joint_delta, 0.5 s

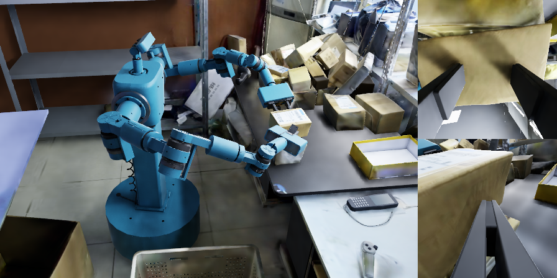R joints 8 53 140 56 26 49 -98, 718 -278 162, 44 85 -28, 85 -49 -17, 0. L joints -17 102 7 -36 -144 33 -136, 680 -154 181, 34 -88 -34, 94 34 9, 49. Camera 501 -1558 992, -9 82 -56, 99 11 0

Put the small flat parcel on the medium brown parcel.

R504475493474485542513500 L422351550280523495448499
